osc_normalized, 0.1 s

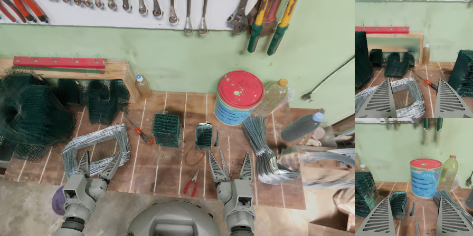R 519 -221 195, 90 0 -43, 0 -100 0, 119. L 514 241 181, 90 3 -44, 2 -100 -1, 119. Base. Camera 379 -86 857, 39 7 -92, 4 -100 -6

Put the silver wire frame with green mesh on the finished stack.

[0.000, 0.000, 0.000, 0.000, 0.000, 0.000, -0.98, 0.000, 0.000, 0.000, 0.000, 0.000, 0.000, -0.98, 0.031, 0.000, 0.000]
